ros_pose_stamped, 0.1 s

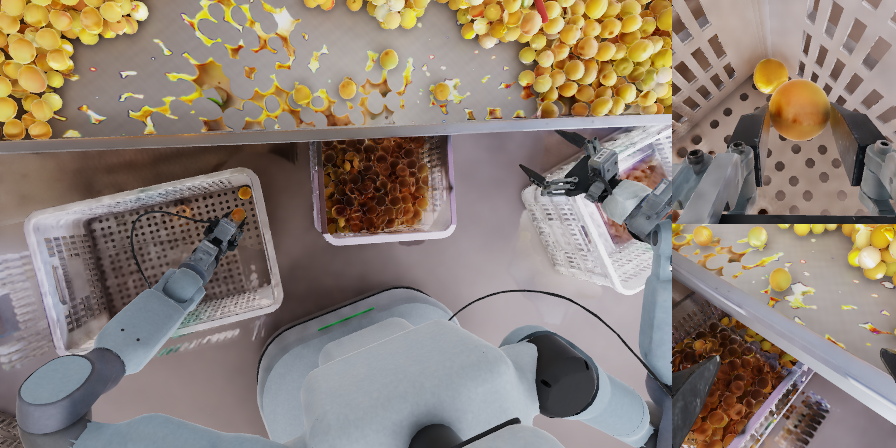R 304 -447 531, 75 30 -59, 39 -92 3, 101. L 391 176 99, 41 -54 -73, -79 -61 0, 36. Camera 348 91 1318, -6 -13 -99, -34 -93 15
right_pose: {position: {x: 0.3043, y: -0.4473, z: 0.5308}, orientation: {x: -0.872, y: -0.184, z: -0.447, w: 0.079}}
right_gripper: {position: 0.1014}
left_pose: {position: {x: 0.3906, y: 0.1764, z: 0.0995}, orientation: {x: 0.835, y: -0.411, z: 0.328, w: 0.163}}
left_gripper: {position: 0.0365}

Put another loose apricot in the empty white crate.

left_pose: {position: {x: 0.3942, y: 0.1727, z: 0.0835}, orientation: {x: 0.836, y: -0.410, z: 0.328, w: 0.163}}
left_gripper: {position: 0.0321}
